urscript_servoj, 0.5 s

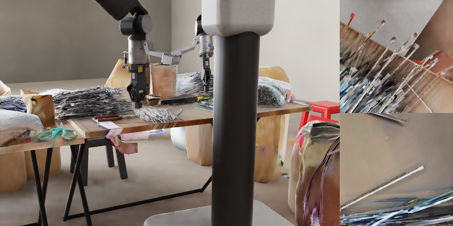R joints 72 15 -120 -59 57 45 52, 335 -69 70, -41 13 -90, 86 -28 -43, 0. L joints -64 59 123 -112 29 14 -48, 215 236 49, 0 1 -100, -59 81 1, 7. Camera -1027 579 284, 92 -34 -20, -34 -94 -1
servoj([1.2552, 0.2647, -2.0975, -1.0349, 0.9983, 0.7848, 0.9058]) # right
rq_move(255) # right
servoj([-1.1214, 1.0350, 2.1419, -1.9473, 0.5021, 0.2428, -0.8364]) # left
rq_move(231) # left

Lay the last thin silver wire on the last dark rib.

servoj([-0.9953, 1.2054, 2.0504, -1.9750, 0.3320, 0.4041, -0.7239]) # left
rq_move(233) # left
